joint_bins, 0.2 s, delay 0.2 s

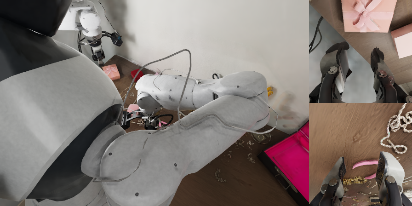R joints 4 -73 -34 -104 -33 -28 56, 282 -47 41, -1 0 -100, 80 60 -1, 50. L joints 19 -31 -8 -86 13 -4 -72, 413 364 93, 0 0 -100, -51 -86 0, 33. Camera -79 -331 846, 48 35 -80, 60 -80 0

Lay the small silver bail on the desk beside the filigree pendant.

121 114 133 130 142 149 142 107 128 128 128 128 128 128 128 72
